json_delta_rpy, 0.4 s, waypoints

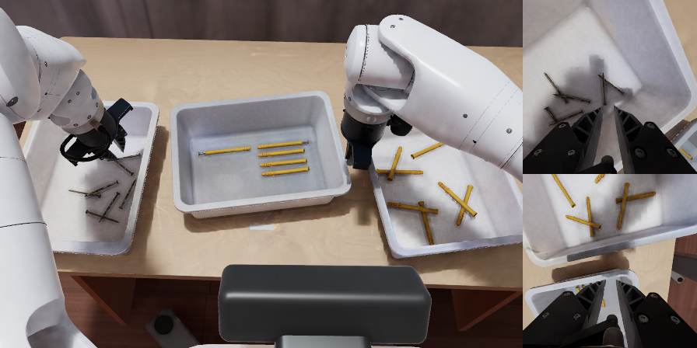R 447 -118 128, 0 4 -100, -100 10 1, 15. L 490 306 68, 13 -10 -99, 76 -63 17, 15. Camera -10 32 835, 51 1 -86, 1 -100 0

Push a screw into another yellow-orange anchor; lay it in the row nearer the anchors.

{"right": {"position": {"x": -35.7, "y": -106.6, "z": -28.4}, "rotation": {"roll": -1.3, "pitch": 0.0, "yaw": -10.3}, "grip": 0.22}, "left": {"position": {"x": -0.1, "y": 0.1, "z": -0.1}, "grip": 0.20}}
